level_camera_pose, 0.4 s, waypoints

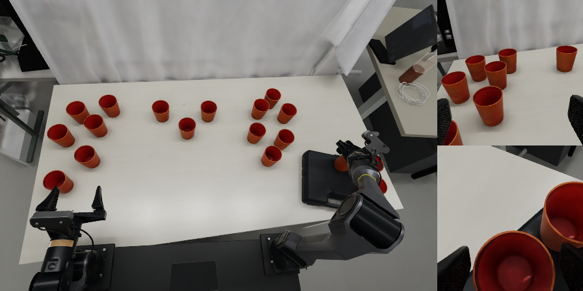R 581 718 330, 53 72 44, 64 0 -77, 76. L -314 664 160, -9 21 97, 99 9 7, 100. Camera 865, 10 90 43, 99 -11 0
R645679333553572544564500423076 L421666290491521597599509507100

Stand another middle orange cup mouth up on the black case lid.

R622666337541572555580501440076
